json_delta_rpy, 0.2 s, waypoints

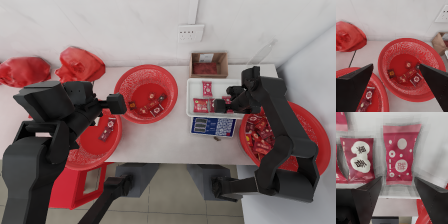R 353 -287 99, -1 -1 -100, -3 -100 1, 60. L 350 232 297, 77 1 -64, 2 -100 1, 86. Camera 183 -12 660, 28 5 -96, 2 -100 -5

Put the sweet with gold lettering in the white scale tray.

{"right": {"position": {"x": 0.1, "y": 0.1, "z": 0.0}, "rotation": {"roll": 0.2, "pitch": -0.1, "yaw": 0.4}, "grip": 0.65}, "left": {"position": {"x": 0.0, "y": 0.1, "z": -0.1}}}
